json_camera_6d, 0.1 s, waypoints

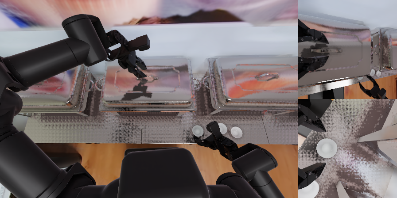R 321 204 822, -20 -8 98, 87 -47 14, 91. L -25 -133 664, 49 28 82, -1 95 -32, 39. Camera 903, -3 -33 -94
{"right": {"position": [0.321, 0.204, 0.822], "rotation": [-0.451, -0.876, -0.167, 0.869, -0.474, 0.140], "gripper": 0.091}, "left": {"position": [-0.025, -0.133, 0.664], "rotation": [0.872, -0.152, -0.465, -0.007, 0.946, -0.323], "gripper": 0.039}}

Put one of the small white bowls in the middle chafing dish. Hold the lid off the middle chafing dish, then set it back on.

{"right": {"position": [0.312, 0.201, 0.857], "rotation": [-0.452, -0.876, -0.169, 0.867, -0.476, 0.147], "gripper": 0.081}, "left": {"position": [-0.006, -0.119, 0.693], "rotation": [0.872, -0.156, -0.464, -0.009, 0.943, -0.333], "gripper": 0.023}}
